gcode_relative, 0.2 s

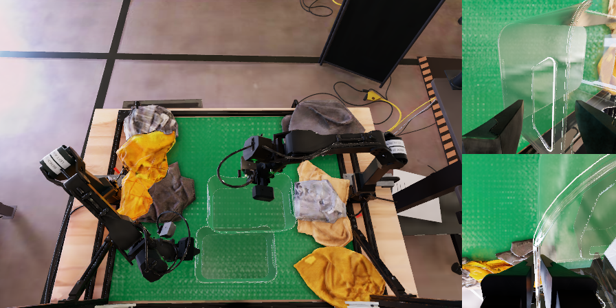R -7 -42 201, -9 44 -90, -100 -1 9, 2. L -210 141 102, 1 -72 -69, -1 -69 72, 39. Camera -301 32 1037, 42 -2 -91, -1 -100 1

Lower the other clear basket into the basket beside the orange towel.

T1 G91 G1 X-37.2 Y8.2 Z0.3 A0.0 B0.0 C0.0 S0.0
T2 G91 G1 X0.0 Y2.2 Z-2.9 A-9.7 B0.2 C-0.1 S39.8
